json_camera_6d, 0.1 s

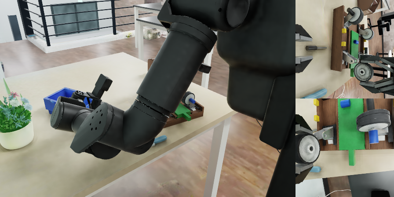R 81 9 910, -26 90 35, 43 43 -79, 56. L -84 71 920, 73 22 65, 55 39 -74, 29. Camera 551, 0 -88 -47
{"right": {"position": [0.081, 0.009, 0.910], "rotation": [0.864, 0.052, 0.501, 0.433, 0.433, -0.791], "gripper": 0.056}, "left": {"position": [-0.084, 0.071, 0.920], "rotation": [0.416, -0.895, -0.163, 0.548, 0.389, -0.740], "gripper": 0.029}}

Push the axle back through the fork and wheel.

{"right": {"position": [0.081, 0.009, 0.910], "rotation": [0.863, 0.052, 0.502, 0.434, 0.433, -0.791], "gripper": 0.015}, "left": {"position": [-0.082, 0.071, 0.922], "rotation": [0.417, -0.894, -0.165, 0.547, 0.392, -0.739], "gripper": 0.030}}
